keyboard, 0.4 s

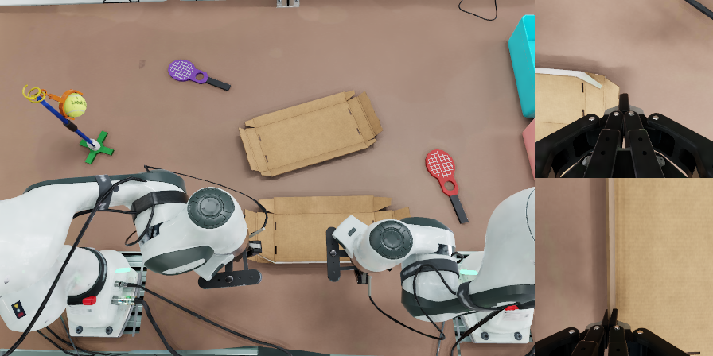R 194 987 101, 0 100 0, 1 0 100, 4. L -111 876 102, 0 100 -10, -100 -1 -10, 0. Camera 1036, -4 94 33, 100 4 0

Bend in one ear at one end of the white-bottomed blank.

R> x4 L> d6 f5 s10 e3
